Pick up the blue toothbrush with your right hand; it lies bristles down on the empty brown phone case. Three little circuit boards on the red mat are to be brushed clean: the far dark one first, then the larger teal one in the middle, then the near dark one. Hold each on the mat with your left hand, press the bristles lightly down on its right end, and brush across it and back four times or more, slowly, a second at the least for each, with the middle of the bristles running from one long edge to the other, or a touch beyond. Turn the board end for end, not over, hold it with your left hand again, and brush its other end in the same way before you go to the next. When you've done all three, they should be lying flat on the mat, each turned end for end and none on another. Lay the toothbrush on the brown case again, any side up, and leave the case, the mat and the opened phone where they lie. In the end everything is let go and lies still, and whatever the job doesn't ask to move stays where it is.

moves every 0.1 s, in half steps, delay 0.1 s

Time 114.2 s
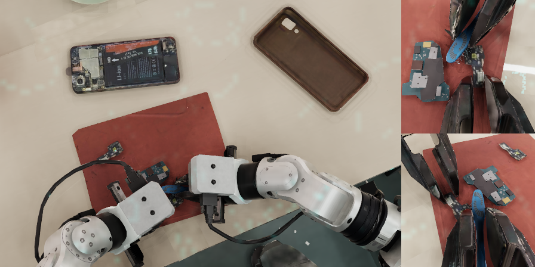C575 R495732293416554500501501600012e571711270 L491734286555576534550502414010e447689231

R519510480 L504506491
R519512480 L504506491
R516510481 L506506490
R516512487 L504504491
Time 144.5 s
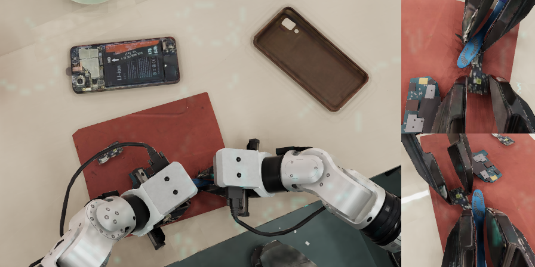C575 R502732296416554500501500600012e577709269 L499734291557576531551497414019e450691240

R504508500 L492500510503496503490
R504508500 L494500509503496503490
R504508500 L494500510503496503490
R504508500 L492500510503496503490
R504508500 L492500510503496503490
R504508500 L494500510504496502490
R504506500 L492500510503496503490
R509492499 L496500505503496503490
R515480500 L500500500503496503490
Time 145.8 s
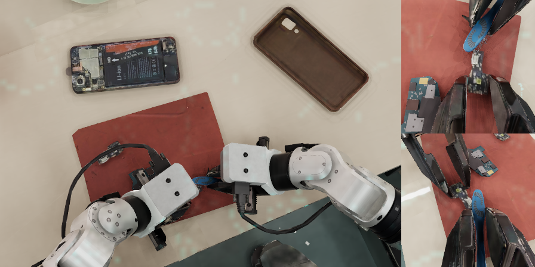C575 R506728297418557502504503600012e579707270 L499734291556576532551498414022e450691239

R549452587505530504490 L496478505501496503512
R554462602505538504490 L491462511503496503500
R557474614503542503490 L491456511506496502500
R560476617504544502490 L497454514509498499500
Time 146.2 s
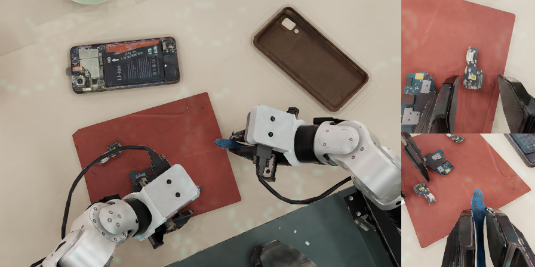C575 R516723313420557519525503597012e580704273 L499731289555578530552496415034e449690239

R563480621504544502490 L483460510513498488500
R564482619504546502490 L467460508519498480500
R565486622504546502490 L461460506526498474500
R567488622506546500490 L463460511530500473500
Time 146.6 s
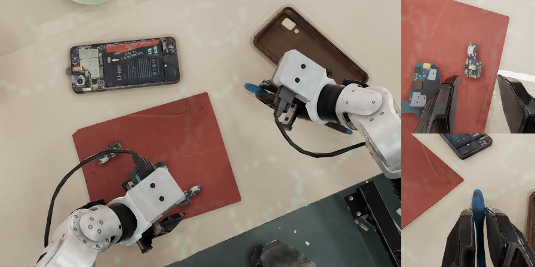C575 R527722335430559541553504585012e577702278 L494728287563569534553493416034e447688232

R566500618504544500490 L466462514529500477500
R564508613504542500490 L468464515526500483500
R543520576504528500490 L474470515522500489500
R522530541506514500490 L479474515517500494500
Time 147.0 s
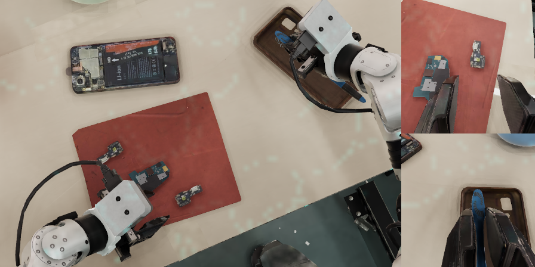C575 R537727351442560555570504571012e574701282 L489726287571558540553494415034e446687226

R506522517508504501490 L486480514513500499500
R500512511508500501490 L488484513510498502500
R499498508506498500490 L491486511508498501500
R497490507506498500490 L491486511507498503500
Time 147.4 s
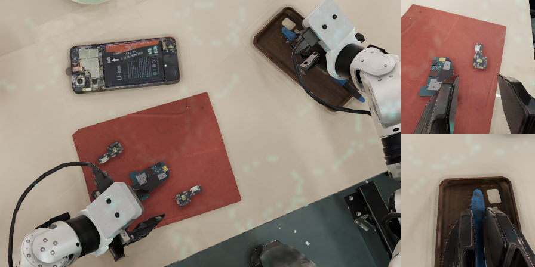C575 R538731352443560556572503570012e573701282 L489725287572556541552495415034e446687225

R497486507506498500490 L491486511507498503500
R497484507508498501490 L491486511507498503500
R495484507508498501490 L494488510507500503500
R495484507508498501490 L497490507
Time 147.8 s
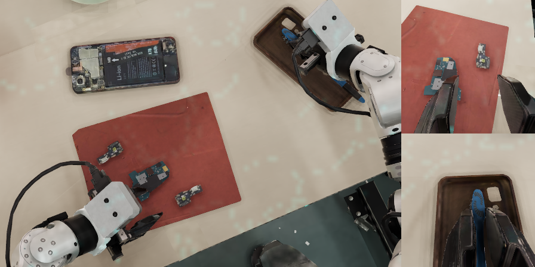C575 R538731352442560556571503570012e573702282 L488724288571556542553497415034e446687224

R497486507 L498494504
R498490506
R498492504
R499494502
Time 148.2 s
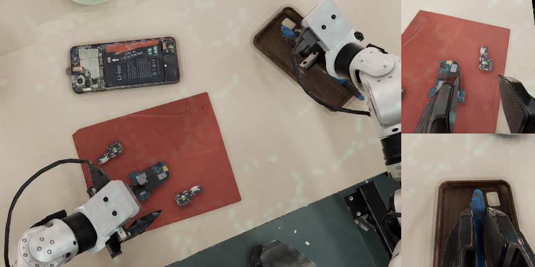C575 R537730352442558557571501570012e573702282 L488723288571556543552499415034e446686225

R499496502
hold
hold
hold
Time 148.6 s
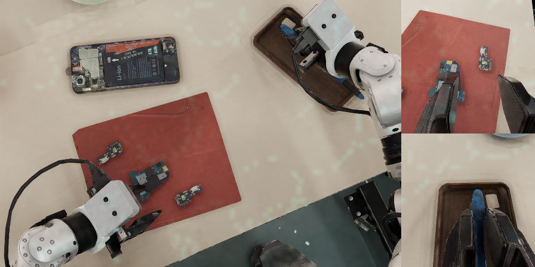C575 R537729352442558557571501571012e572702282 L488723288571556543552499415034e446686225

hold
R502508501
R502516501
R500518500
R497516497
R497512497
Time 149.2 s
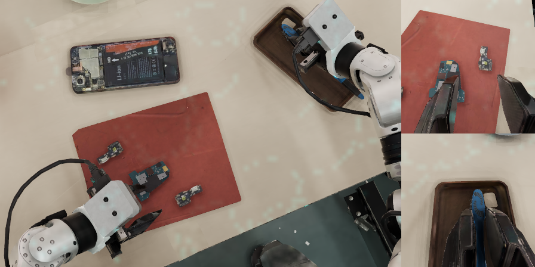C575 R537731353442557558571501570012e572702282 L488723288571556543552499415034e446686225

R497510497
R500510496496498498517
R498508495496498498517
R497506497498498499513
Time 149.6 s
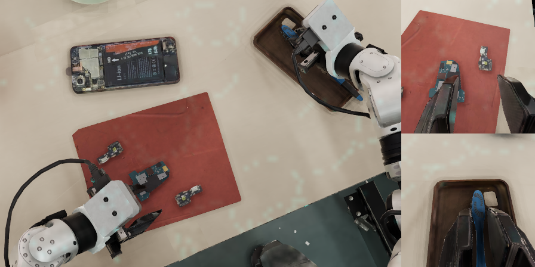C575 R537732353442558557571501570027e572702282 L488723288571556543552499415034e446686225

R499504497
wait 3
R500492500
R500482500
R502466496
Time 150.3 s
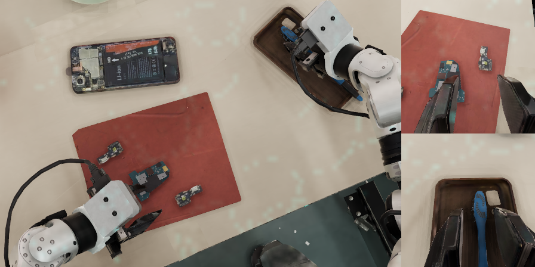C575 R537731352442558557571501571027e573701282 L488723288571556543552499415034e446686225

R505450498
R513444488
R522448477
R524456473
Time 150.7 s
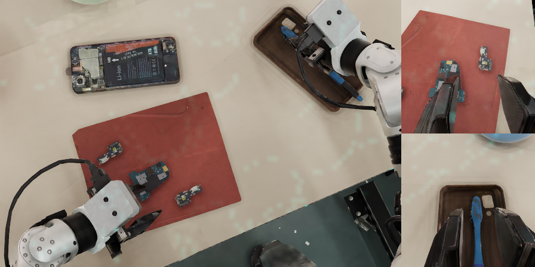C575 R540724351443559557571500571027e575700282 L488723288571556543552499415034e446686225

R523464475
R518472482
R516480487
R509488493
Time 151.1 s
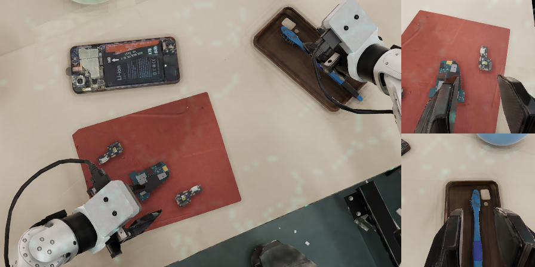C575 R543719347442558557570501571027e579699279 L488723288571556543552499415034e446686225

R507492499
R506496500
R506498500
R506496500
R506496500
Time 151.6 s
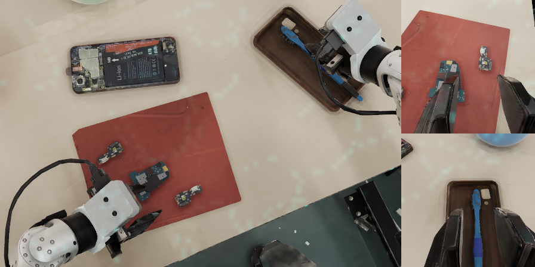C575 R543718347442558557570501571027e580699279 L488723288571556543552499415034e446686225

R504498500
hold
hold
hold
